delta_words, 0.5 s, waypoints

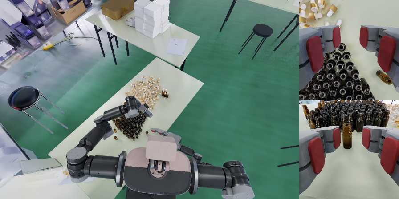R 18 1253 424, -80 32 51, 54 3 84, 47. L 9 1205 581, 28 93 22, 65 -2 -76, 43. Camera 1300, 1 86 51, 100 -1 0

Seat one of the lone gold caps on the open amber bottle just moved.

R right 0 close 1 L right 4 down 11 away 41 tipaway 9 cw 25 open 6
